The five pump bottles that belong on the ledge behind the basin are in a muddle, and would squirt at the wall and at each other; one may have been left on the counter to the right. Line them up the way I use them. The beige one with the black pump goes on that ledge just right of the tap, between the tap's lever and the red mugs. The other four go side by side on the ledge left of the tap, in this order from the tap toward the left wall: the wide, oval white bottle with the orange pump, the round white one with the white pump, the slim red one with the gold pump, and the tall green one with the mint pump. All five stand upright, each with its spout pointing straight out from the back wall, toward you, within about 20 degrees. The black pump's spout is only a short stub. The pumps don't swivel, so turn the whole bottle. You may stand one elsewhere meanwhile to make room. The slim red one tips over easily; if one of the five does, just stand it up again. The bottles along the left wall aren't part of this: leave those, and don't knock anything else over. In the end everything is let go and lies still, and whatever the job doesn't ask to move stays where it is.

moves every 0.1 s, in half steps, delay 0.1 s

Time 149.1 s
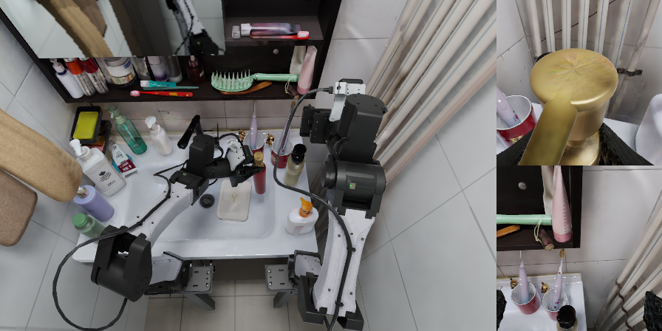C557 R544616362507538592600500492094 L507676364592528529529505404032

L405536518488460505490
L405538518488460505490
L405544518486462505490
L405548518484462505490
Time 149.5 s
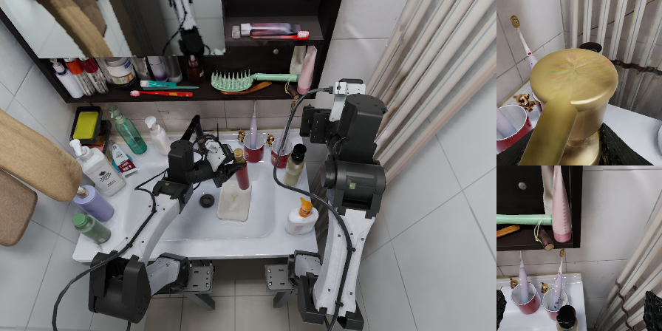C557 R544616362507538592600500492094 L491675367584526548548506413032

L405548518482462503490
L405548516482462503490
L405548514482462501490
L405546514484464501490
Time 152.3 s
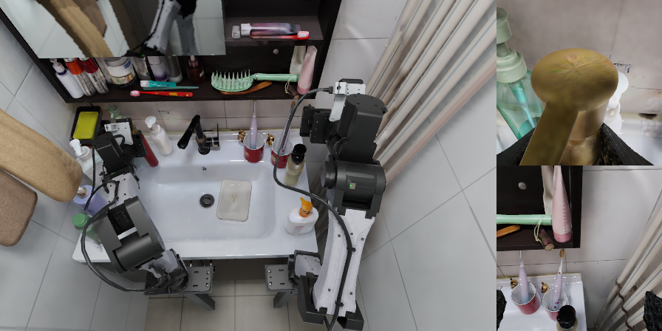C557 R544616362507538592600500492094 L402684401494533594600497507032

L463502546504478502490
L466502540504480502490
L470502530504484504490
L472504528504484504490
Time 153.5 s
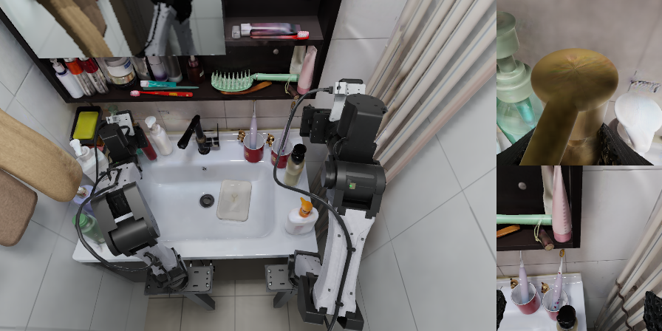C557 R544616362507538592600500492094 L398685409485533593598496517032

L481500515504490504490
L483500511504492504490
L490498507504494502490
L494496504
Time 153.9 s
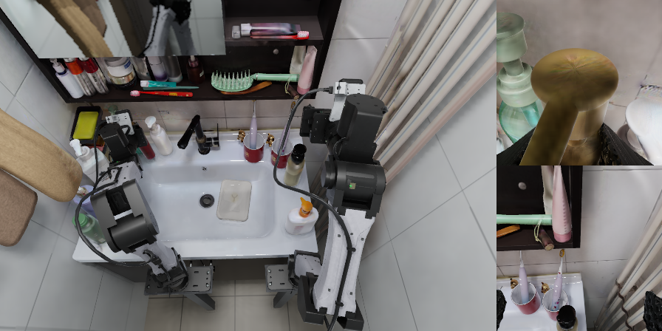C557 R544616362507538592600500492094 L396686411481532593598497521032

L498496502
hold
hold
hold
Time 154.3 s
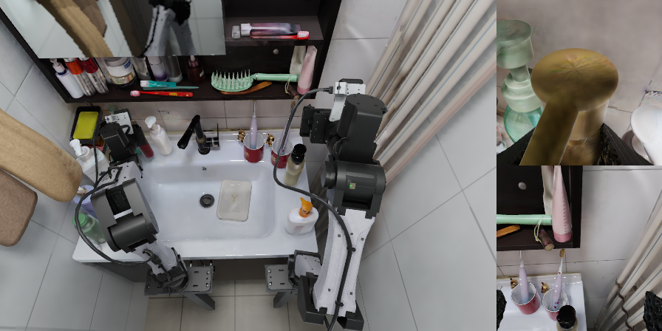C557 R544616362507538592600500492094 L395685411480530593597498522032

hold
L502506508
L503508516498504500490
L503510520
L503508518
L503510510
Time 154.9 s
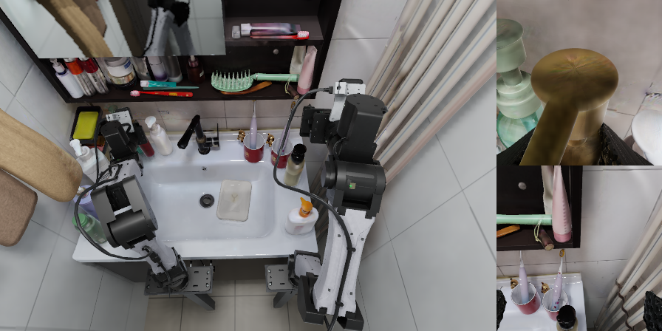C557 R544616362507538592600500492094 L395686413480531593598498521032

L504510504
L502512502
L500514500
L500520498
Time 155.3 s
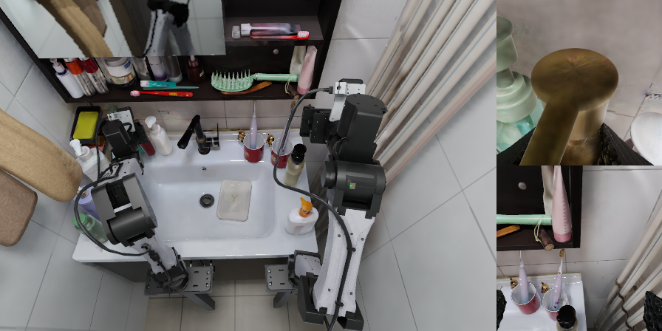C557 R544616362507538592600500492094 L396687415481531593598498521032

L502522496
L502526494
L502528492
L502530492494502498490
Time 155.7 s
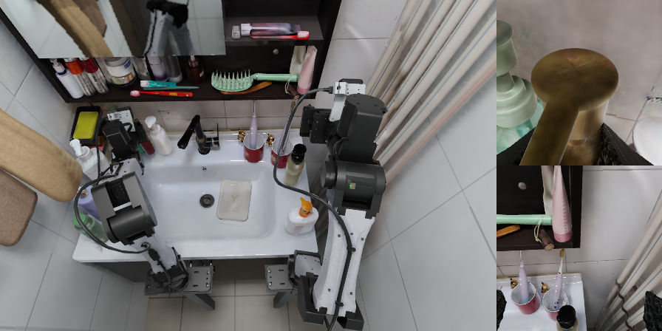C557 R544616362507538592600500492094 L395687416481529594598498521032

L505532490492502498490
L505532490492502498490
L503530490492500498490
L503530490492500498490
L503530490494500498490
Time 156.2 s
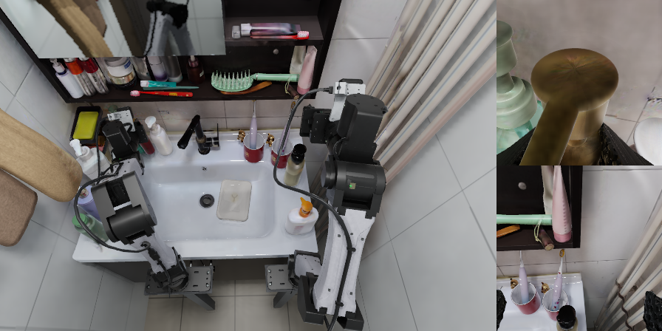C557 R544616362507538592600500492094 L395687416481529594598498521032

L503526490494500498490
L500518492
L500504498
L500504498
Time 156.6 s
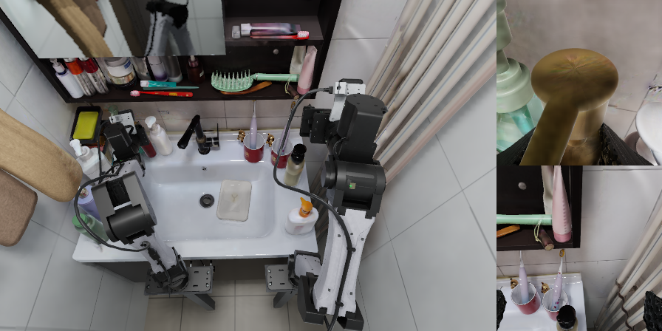C557 R544616362507538592600500492094 L396690415481531593598498521032

L500504498
L500504498
L500504498
L500504498
L500504498
L500504498
L500504498
L500504498
L500504498498500500518
L500504498498500500518
L500506498498500500513
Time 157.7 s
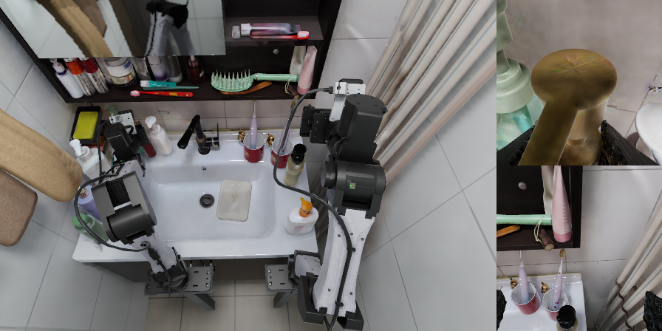C557 R544616362507538592600500492094 L396690415481530593598498521042

L500508498
L500508498
L500506498
L502506498
L502506498
L500506498
L500506498
L500506498
L502506498
L500506498
L500506498
L500504498
hold
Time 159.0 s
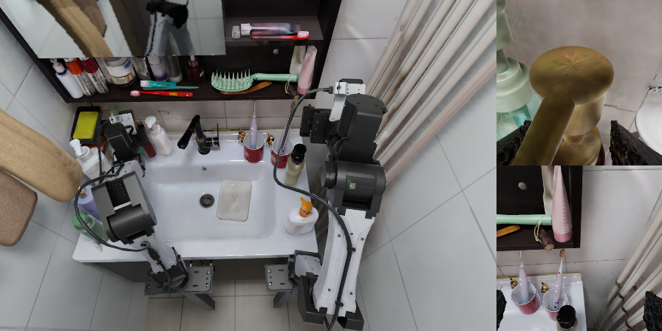C557 R544616362507538592600500492094 L396690415481531593598498521049

hold
hold
hold
hold
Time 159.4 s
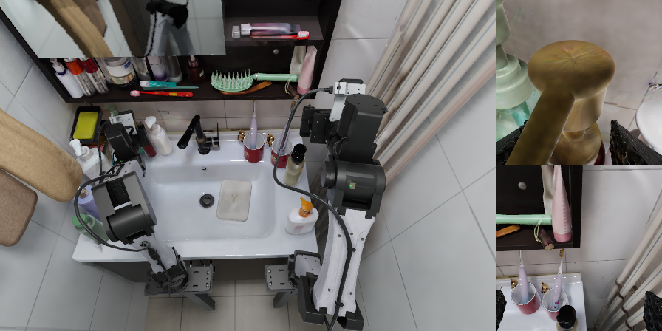C557 R544616362507538592600500492094 L396691414481531593598498521049

L503494490
L505492478
L508484468
L508468462
L510458463506502502500
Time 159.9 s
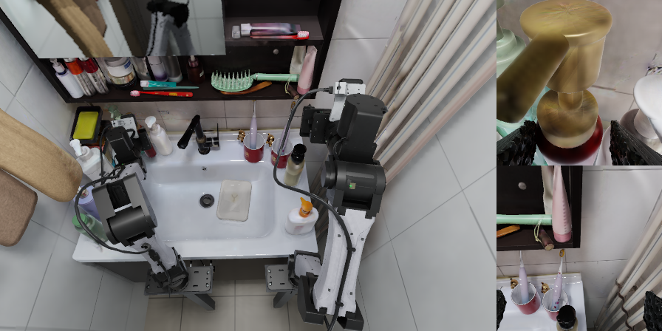C557 R544616362507538592600500492094 L398693411482534592598497521049

L510460463506504502500
L516472463504510500500
L524480465502516500500
L536484464502524500500
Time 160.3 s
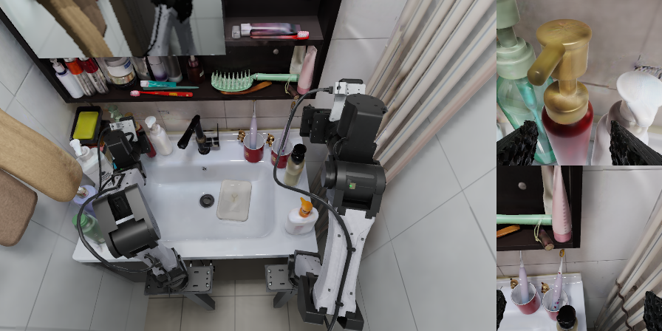C557 R544616362507538592600500492094 L399690405483533593598498519049

L548484463502530500500
L563484454504538500500
L575482448504544500500
L558484463504536500500
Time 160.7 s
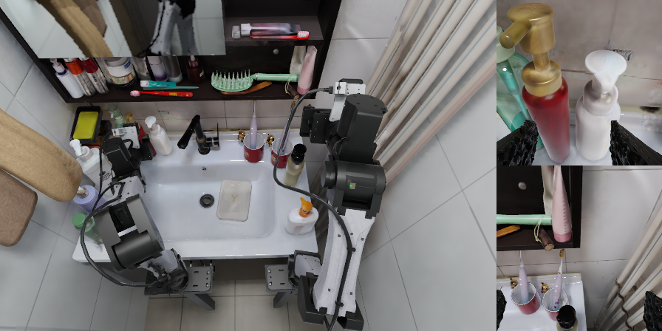C557 R544616362507538592600500492094 L406689399495533594600497506049

L562484464502538500500
L571490456500542500500
L563494458500536498500
L569492454502540498500
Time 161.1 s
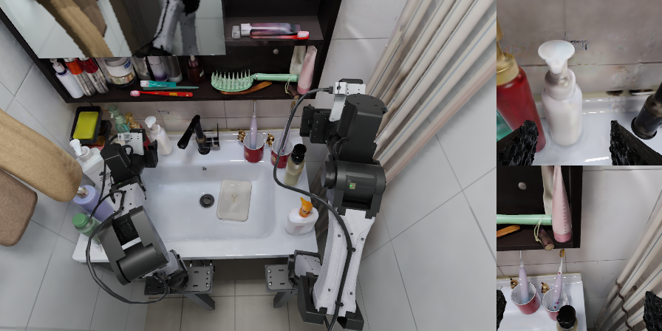C557 R544616362507538592600500492094 L415688394511533594599498489049

L575494452500544498500
L567498456500538498500
L573496454500540498500
L579500451500542498500
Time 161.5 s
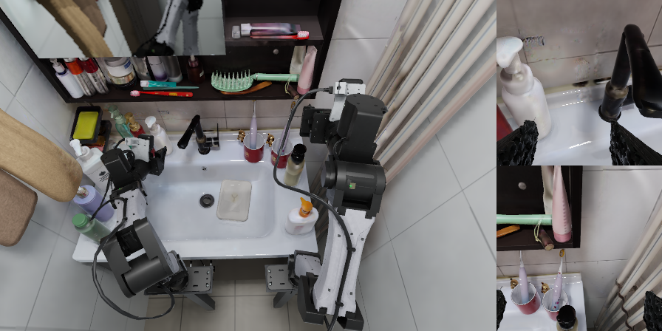C557 R544616362507538592600500492094 L424688388527533590596498472049

L573500456498538496500
L581500453498542496500
L587500451498544496500
L585502455498542496500
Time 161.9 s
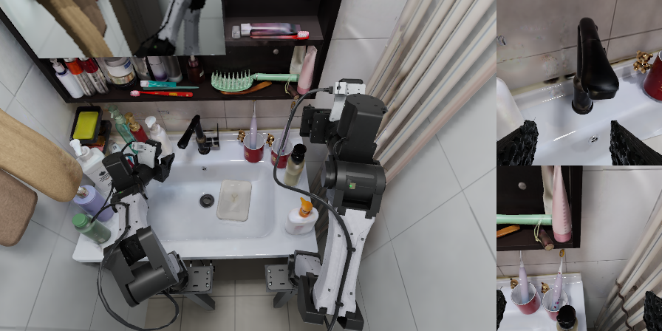C557 R544616362507538592600500492094 L434688381543533584589498455049

L591502451498544496500
L593504449498546494500
L585502455498540494500
L587502453498542494500
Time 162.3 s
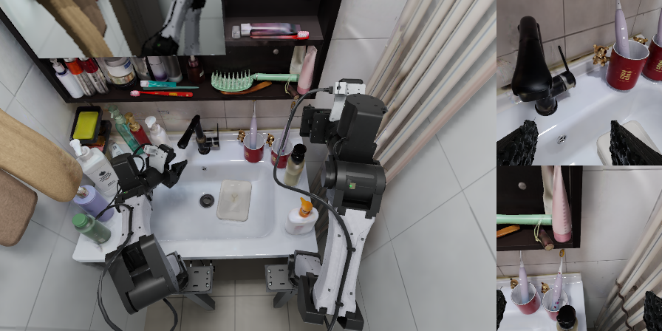C557 R544616362507538592600500492094 L445689377556534576581498441049

L591500451498544494500
L579500455498540494500
L581500453498542494500
L585500451498544494500
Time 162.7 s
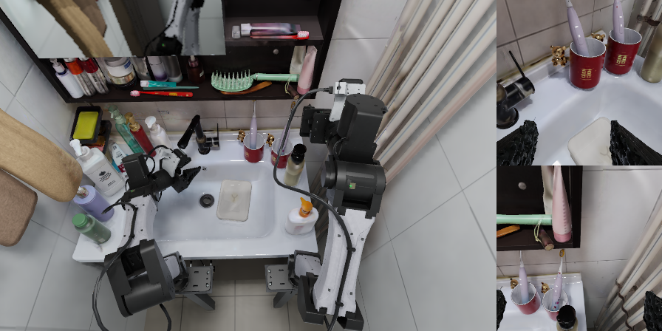C557 R544616362507538592600500492094 L457690372569534564568498427049

L579496457498540494500
L579496455498540494500
L581494455498542494500
L571494460496538494500
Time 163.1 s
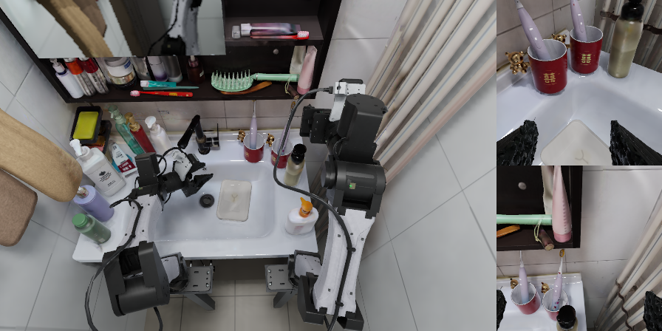C557 R544616362507538592600500492094 L470691366581534548552499414049

L574494460496540492500
L576494460496540492500
L568486466498536492500
L570484466498538494500
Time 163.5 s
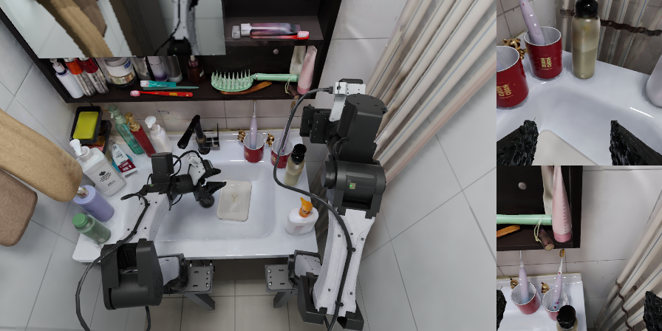C557 R544616362507538592600500492094 L480693361588534534537497407049

L574484466498540494500
L566482470498538494500
L568486466498538494500
L572484464498540494500
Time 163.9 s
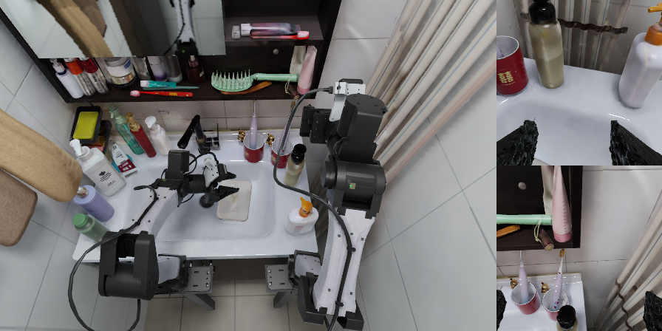C557 R544616362507538592600500492094 L491693356592535518520498402049

L564484468496536492500
L566484468496538492500
L570484464496540492500
L564484466496536494500
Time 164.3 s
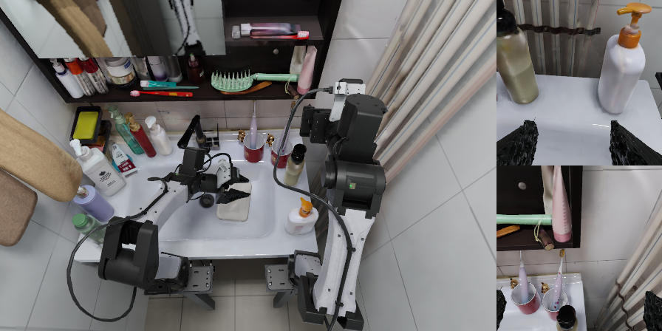C557 R544616362507538592600500492094 L502694352594535501502498400049

L566486464494538494500
L570486464494540494500
L562486468494536494500
L564488466496536494500
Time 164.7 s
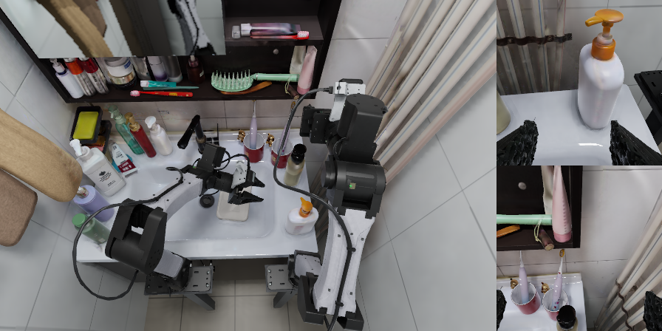C557 R544616362507538592600500492094 L513695347592535484483499401049

L560486470498534494500
L562486472498534494500
L552488475496530494500
L541488476494526496500
